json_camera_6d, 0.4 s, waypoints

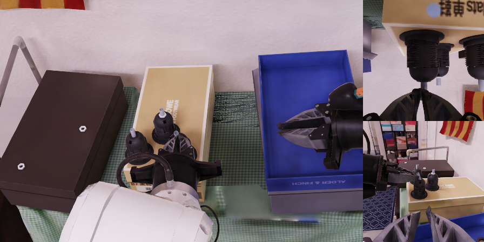R 169 20 912, -85 8 53, 28 -77 57, 15. L -9 29 982, 2 -56 83, -99 9 8, 7. Camera 957, -14 -61 -78
{"right": {"position": [0.169, 0.020, 0.912], "rotation": [-0.449, -0.631, -0.632, 0.285, -0.772, 0.568], "gripper": 0.015}, "left": {"position": [-0.009, 0.029, 0.982], "rotation": [0.120, 0.825, 0.553, -0.993, 0.091, 0.080], "gripper": 0.007}}

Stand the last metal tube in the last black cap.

{"right": {"position": [0.169, 0.020, 0.912], "rotation": [-0.448, -0.631, -0.633, 0.285, -0.772, 0.568], "gripper": 0.015}, "left": {"position": [-0.009, 0.028, 0.983], "rotation": [0.115, 0.882, 0.457, -0.993, 0.088, 0.081], "gripper": 0.000}}
